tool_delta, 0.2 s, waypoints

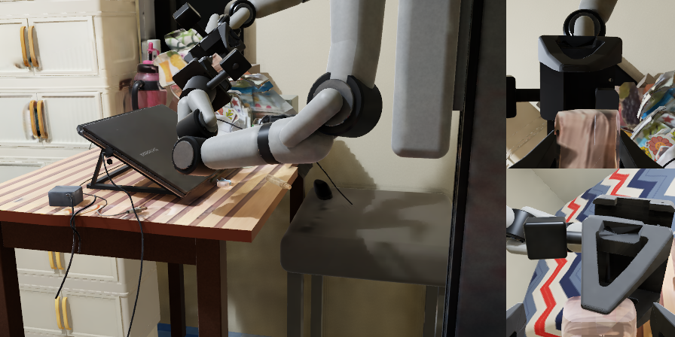R -77 65 1160, 5 20 -98, -78 62 9, 69. L -77 78 1148, 21 -39 89, 64 75 18, 31. Camera 307, 0 24 97, 100 1 0

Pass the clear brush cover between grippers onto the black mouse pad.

R498503501499500501501 L500499501500501501487
